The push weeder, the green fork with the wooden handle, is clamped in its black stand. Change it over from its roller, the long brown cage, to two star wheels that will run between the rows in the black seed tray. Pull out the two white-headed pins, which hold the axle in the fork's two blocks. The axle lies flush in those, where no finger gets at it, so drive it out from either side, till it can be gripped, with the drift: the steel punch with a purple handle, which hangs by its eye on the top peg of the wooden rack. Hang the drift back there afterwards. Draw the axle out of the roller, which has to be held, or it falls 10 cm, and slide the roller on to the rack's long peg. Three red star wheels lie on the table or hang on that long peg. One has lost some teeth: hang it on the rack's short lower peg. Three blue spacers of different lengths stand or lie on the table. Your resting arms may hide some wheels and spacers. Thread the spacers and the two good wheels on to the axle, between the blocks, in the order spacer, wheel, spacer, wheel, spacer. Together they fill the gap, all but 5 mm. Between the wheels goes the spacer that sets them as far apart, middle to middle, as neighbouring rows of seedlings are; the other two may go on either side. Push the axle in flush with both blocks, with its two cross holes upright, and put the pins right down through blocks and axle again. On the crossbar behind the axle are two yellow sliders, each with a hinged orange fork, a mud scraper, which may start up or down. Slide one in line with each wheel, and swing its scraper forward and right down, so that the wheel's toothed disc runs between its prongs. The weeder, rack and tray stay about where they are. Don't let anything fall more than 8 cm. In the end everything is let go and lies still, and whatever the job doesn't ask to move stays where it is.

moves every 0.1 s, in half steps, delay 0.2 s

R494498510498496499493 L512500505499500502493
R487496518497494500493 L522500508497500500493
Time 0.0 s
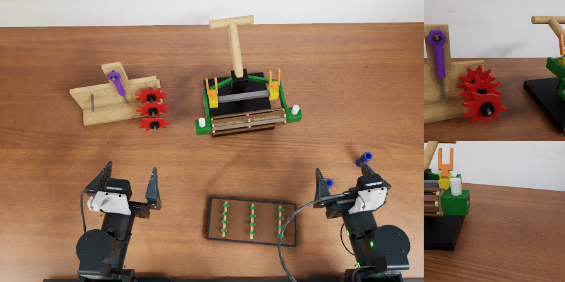C568 R565677309485510598599499515093 L456673308514505599599497486093

R471498539493486499486 L540500519493498502486
R459490557491478498486 L549498526492492503486
R458492551489478498486 L536496526492486503486
R455480551491476498486 L530484529496480502486
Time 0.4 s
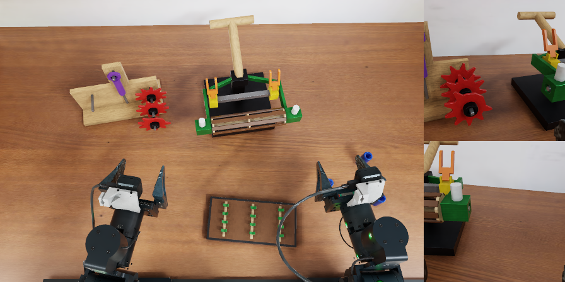C568 R564677313482512598598499518078 L464674310520508598598498480078

R453462554501476498486 L536464534501478498486
R449458564501474498486 L552462540498482499486
R461466545501480498486 L531468532498482499486
R463468542504482498486 L531466532501482496486
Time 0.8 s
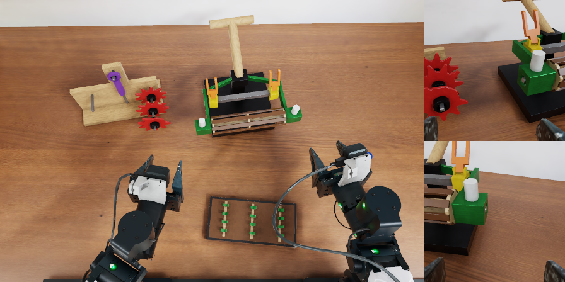C568 R558679322473521594596501527056 L475677314519516597598501480057

R465466541508484499486 L538460533504486493486
R466468545506486500486 L546460535502490494486
R471474536506488500491 L536468529502490494490
R478470528508490499500 L529464528505492491500
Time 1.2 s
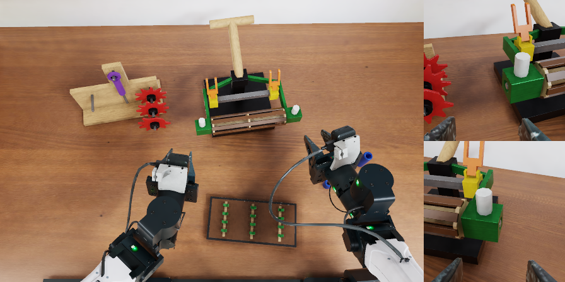C568 R554680329466525591594502534035 L482678318514522597599504485035

R482472521508492499500 L526466528505492491500
R484472518510494501500 L525470527505494491500
R486470517510494501500 L523470523507496492500
R487472515508496499500 L521470521507498492500
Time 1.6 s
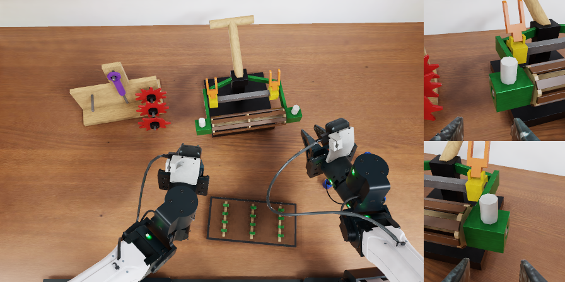C568 R552680332464527589593502537029 L486679321511524596599505487028

R488472514508496499500 L520468520507498492500
R488470514508496499500 L518470521507498492500
R491472513508496499500 L517472523507498492500
R491470513510496501500 L513472522507498492500
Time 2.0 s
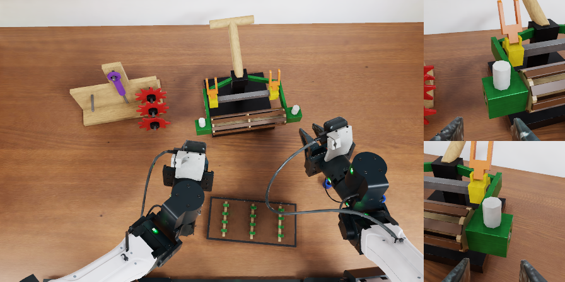C568 R551681332463526589593502538029 L488679323511525596599505488028

R492472512510496501500 L510470516507498492500
R492472509508496499500 L509468514508500491500
R492474509508496499500 L509468514508500491500
R492472509508498499500 L509470514507498492500
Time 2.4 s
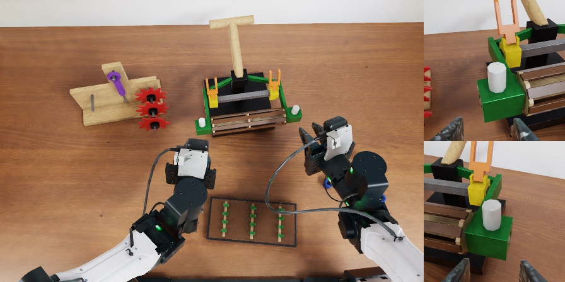C568 R551680333463526589593502538029 L489680325511525596599505488028

R492474509507498501500 L508474512505500494500
R492474509507498501500 L508472512505500494500
R494472510507498501500 L508470512507500492500
R494474510507498501500 L509470511507500492500
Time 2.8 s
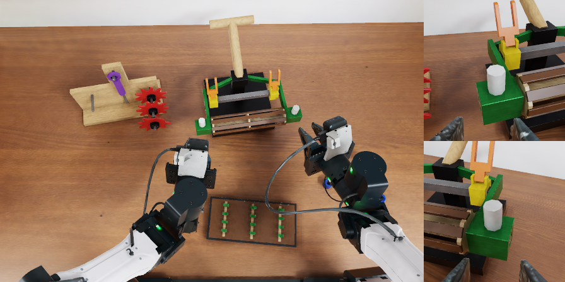C568 R551680333463526589592502538029 L489680325511524596599505488028

R494472510507498501500 L509470511507500492500
R494474510507498501500 L509470511507500492500
R494472510507498501500 L508470512507500492500
R494472510507498501500 L508470512507500492500
R494474510507498501500 L508476509505500494500
R494472510507498501500 L506478508504498495500
R494472510507498501500 L506478508504498495500
R494472510507498501500 L505478510504500495500
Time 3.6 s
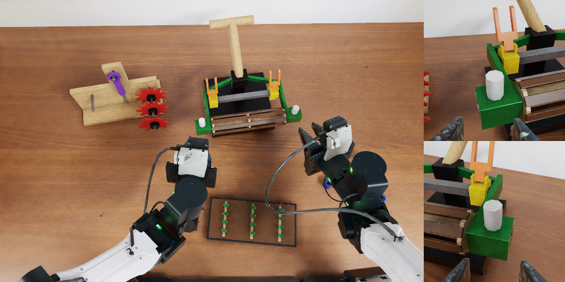C568 R551680333463526589592502538029 L489678325511523597599504488028

R494472510507498501500 L503482508
R494472510507498501500 L505484507
R495480506506498500500 L505484507
R496488502 L505484507
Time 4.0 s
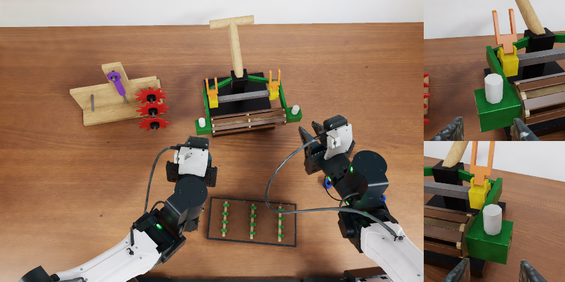C568 R551679334463525589592502538029 L489678325511523597599504488028

R497494500 L505484507
R497494500 L505484507
R497494500 L505484507
R497494500 L502490504
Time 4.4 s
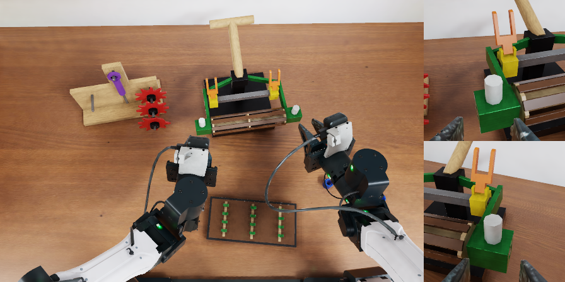C568 R550678334462524590592501538029 L490677325511522597599503488028

R499492502 L500496503
R499494502
R500494500
hold
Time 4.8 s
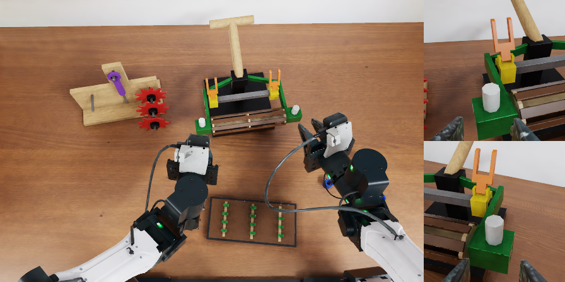C568 R550677334462524590592501539029 L490676326511521597599503488028

hold
hold
hold
R500496500
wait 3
R496498505 L500502506
R495500509 L502502510
R490504521503498500500 L504508520500500497500
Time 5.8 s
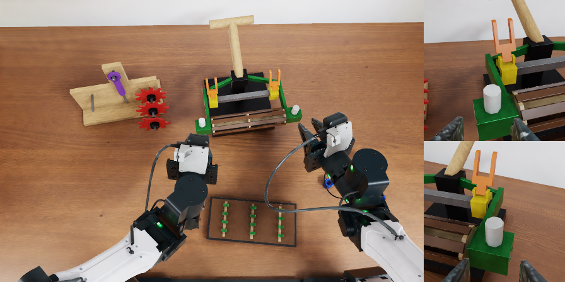C568 R550677334462523590592501539029 L490676326511521597599502488028

R487510531 L508510528
R485518532500500500500 L509516529
R488518529 L512516526
R493518526 L510512522
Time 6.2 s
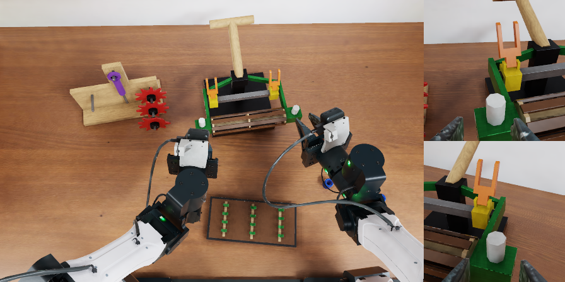C568 R548676337461521590592500540029 L490677330509521597600501490028

R496516523 L508510518
R500512516 L508506509502504501500
R501512514 L508508509
R502514515 L506510511
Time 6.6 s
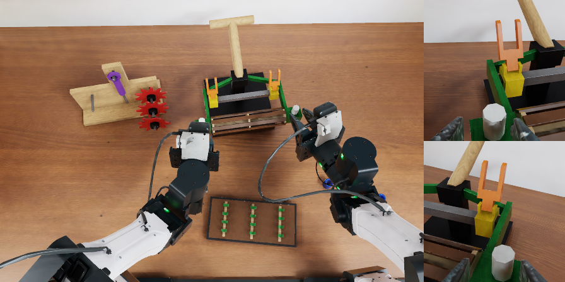C568 R545678341459521589591500542029 L490679334509521597600500490028

R501516520 L505512512
R501516517 L505508510
R501516514 L506506508
R505512510 L507504504
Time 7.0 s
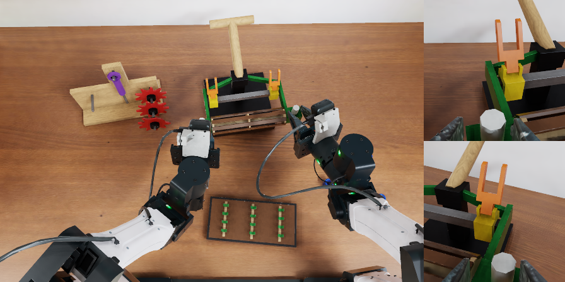C568 R545678343459520589591500542029 L491680336510520597600499490028

R506512508 L504504501
R506510505 L504502498
R508510507 L504502498
R506510505 L504502498
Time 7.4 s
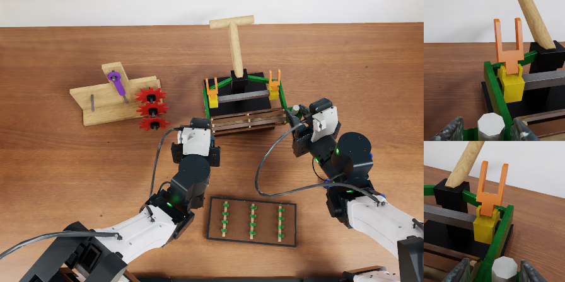C568 R544679344459520589591500542029 L491680337510520597600499490028

R506510505 L504502498
R506512505 L504502498
R506512505 L504502498
R506512505 L504502498
R506512505
R506512505
R505510504
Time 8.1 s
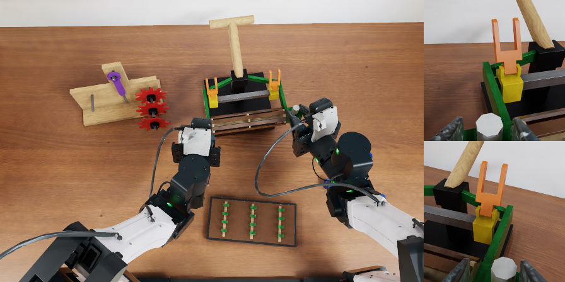C568 R544679344459520589591500542029 L491680337510520597599500489028

R505506504
R505506504
R505506504
R503506503
R504508501
R503506503
R504506501
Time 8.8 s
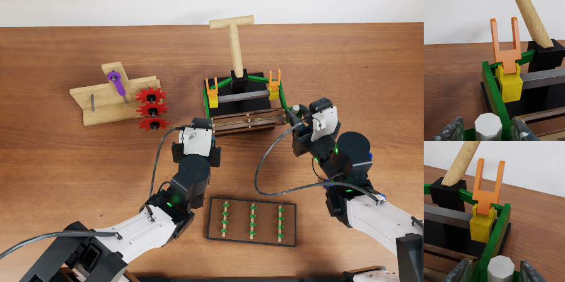C568 R545679344460521589591499541029 L491680337511521597599501489028

R503506500
R503506500
R503506500
R503506500
R503506500499502502493 L498502499500500500493
R503506500499502502493 L498500499500500500493
R503508500499502502486 L498502499498500499486
R503508500499502502487 L498502499498500499487
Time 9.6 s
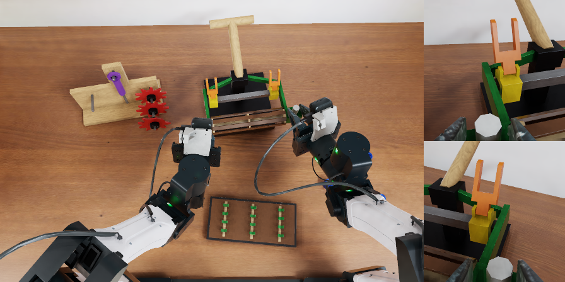C568 R545679344460520589591499541024 L491680337511520597599501489024

R503510500497502500490 L498502499500500500490
R501510498496500502491 L498502499500500500491
R501510498496500502495 L498502499498500499495
R501510498497500500495 L498504499497500500495
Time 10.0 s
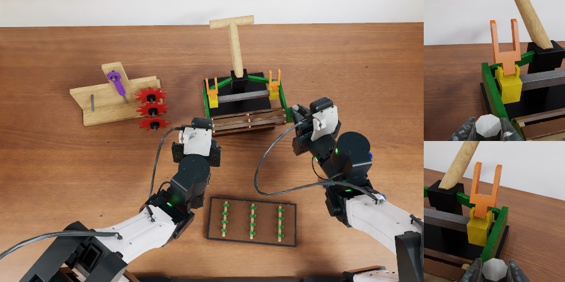C568 R545679345461520590592499540014 L492680337511520597599501489014

R501504498496500502495 L498498499498500499495
R503496497 L498490499
R503478497 L498472499
R503462497 L498454499
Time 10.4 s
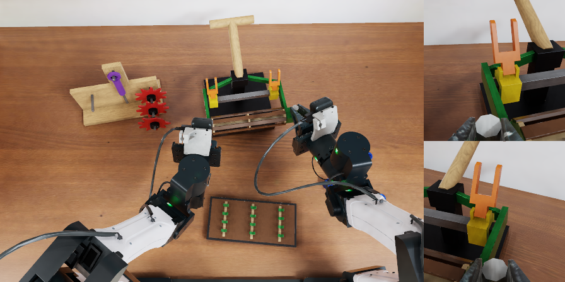C568 R545679345461520590592499540014 L492680337511520597599501489014

R503442497 L498436499
R504422495506502502490 L497418497507500495490
R507420495502502501490 L492408493505500494490
R510428498497502500490 L491418489501500496490
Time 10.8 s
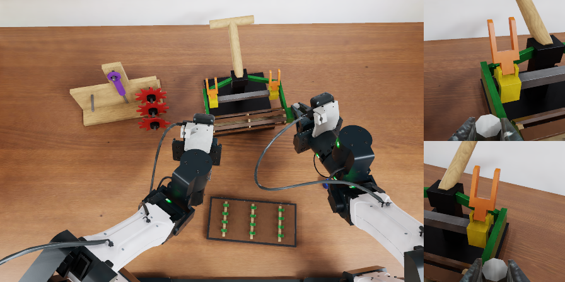C568 R545676345461524589592500540014 L492678337511525596599503488014

R515434498488502495490 L484438478489504501490
R521436500478500492490 L482452471480506504490
R528436501474502488490 L479456469477508502490
R533436505473502485490 L479456469479508500490
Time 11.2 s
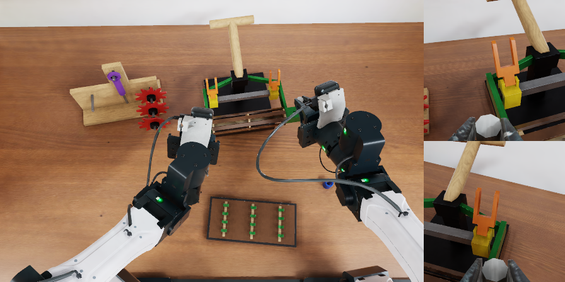C568 R546668344462535586592502539014 L490671334511534593599508485014

R531458504472500484490 L478470468475510502490
R533484508470498482490 L481482464470510503490
R533518508463498481490 L481494464468512504490
R534534506460500481490 L482498463468512504490
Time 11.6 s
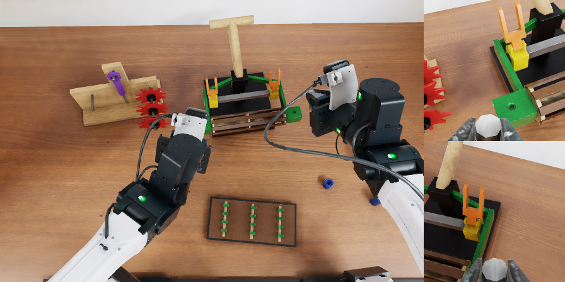C568 R550661344468555577593503537014 L486671328512553584597513479014

R534534506463500481490 L480504462468512506490
R537532509463500481490 L482506460467514508490
R540532509465502480490 L480512462465516509490
R540532509465502480490 L481518464464516511490
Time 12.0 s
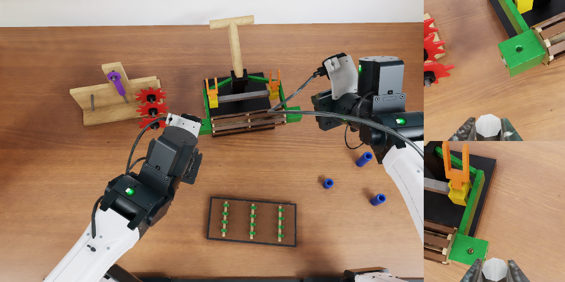C568 R554666343473576559593504537014 L481675320511573568595513471014

R540536506462502480490 L483522464465516512490
R542538507462502480490 L483520464467516511490
R543540508462502480490 L481520464465514512490
R546540505460502479490 L478522465464514514490
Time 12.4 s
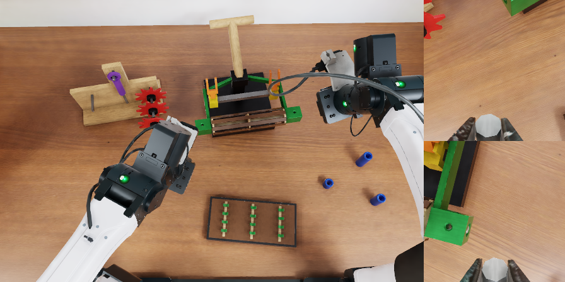C568 R558672343481590539593504536014 L477680312508587548591513461014

R546550505460502479490 L476526463463516513490
R546560505457502479490 L475528462463516513490
R544576501459502480490 L479528466467514511490
R541586501463502481490 L484528470470514511490
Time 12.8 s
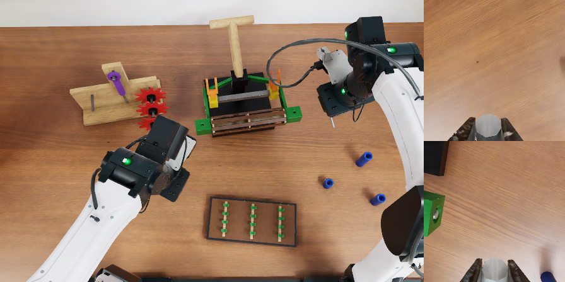C568 R564680344492599513594503535014 L472686304501597522587510451014

R537574497469502484490 L486522477477510509490
R534574495471502485490 L481528476477510509490
R534576495472502486490 L480536472472510510490
R532572494475504489490 L479538469472510510490
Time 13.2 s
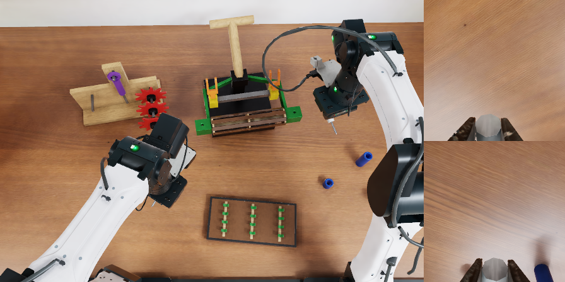C568 R567692345499600497594502534014 L470691299497600508584507445014

R528576492478504492490 L476554463471510512490
R524576494482504493490 L473566458468508512490
R519570493488502495490 L475578459471506512490
R516564490493502496490 L479572469479504509490
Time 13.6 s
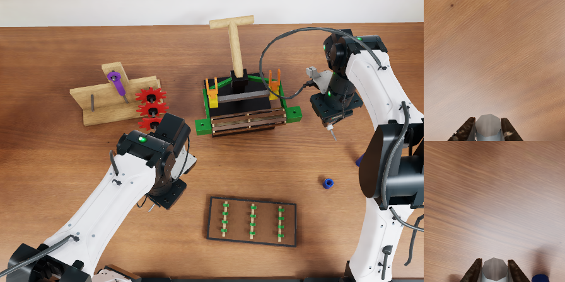C568 R570704345505599485594501534014 L467699296490599493580503440014

R516554482491502498490 L483556474486504507490
R514546478489502498490 L484546478490502505490
R514542478489504498490 L485540481493500505490
R514540478489504498490 L486536480493500505490
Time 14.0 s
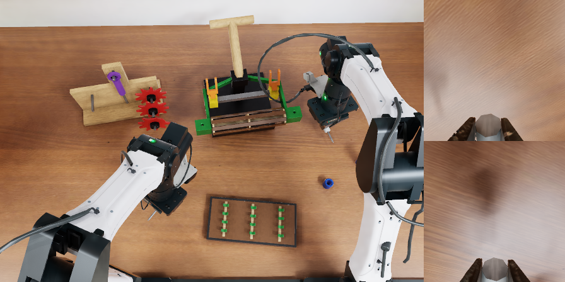C568 R570710346506599486594500534014 L466709294488598487578501438014

R514538478489502498490 L484532478493500505490
R513532479489502498490 L485522481493500505490
R513530479490502499490 L485520481493500505490
R513530479490502499490 L486522483493500505490
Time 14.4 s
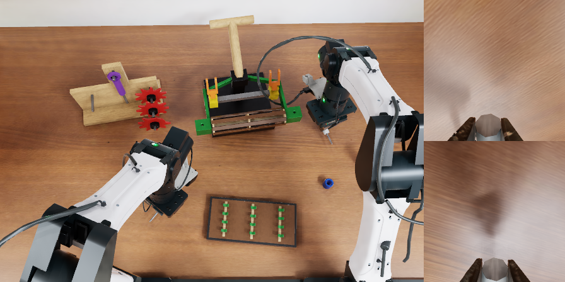C568 R570713346506599486594499534014 L466713294488598487578501438014

R511530478490504499490 L485526481493498505490
R513528476490504499490 L485520481493498505490
R513526476490504499490 L485516481493498505490
R513524476490502499490 L485516481493498505490
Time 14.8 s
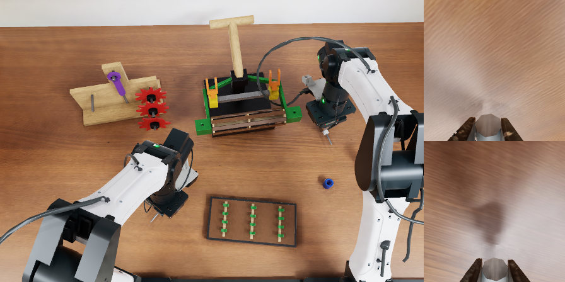C568 R570714346506599486594499534014 L466715294488598487578501438014

R513522479490502499490 L485516481493498505490
R513522479490502499490 L485512481493500505490
R513522479490504499490 L485510481495500503490
R513520479490504499490 L486508483495500503490
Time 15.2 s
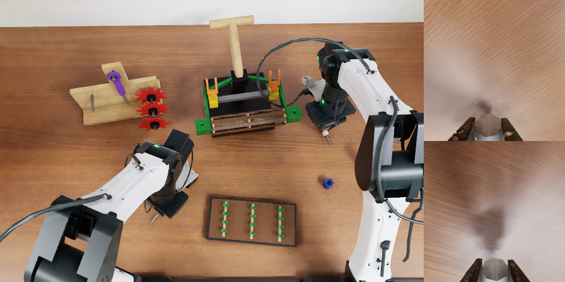C568 R570714346506599485594499534014 L466716294488598486578501438014

R513520479490504499490 L485508481493498505490
R513522479490502499490 L486508483496498505490
R513522479490502499490 L486506483496498505490
R513522479490502499490 L486506483495498503490
R513520479490504499490 L486506483493498505490
R513520479490504499490 L486506483493498505490
R510518482490502499490 L486506483496498505490
